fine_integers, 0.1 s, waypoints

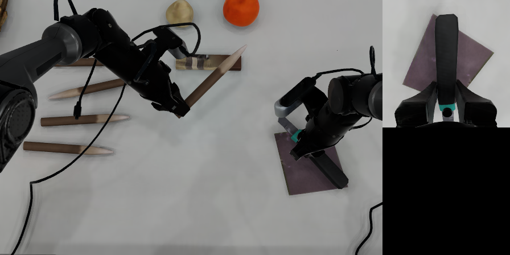R 307 -196 46, -1 8 -100, -64 76 7, 26. L 352 59 120, -15 -58 -80, 76 45 -47, 17. Camera -12 14 861, 40 3 -92, 3 -100 -1
30675,-19567,4589,-10658,29283,1222,2582,35188,5887,12003,12737,25623,-9265,1726

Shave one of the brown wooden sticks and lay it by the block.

29692,-20122,1994,-10243,29663,518,0,39475,7254,9198,16454,24322,-5405,0
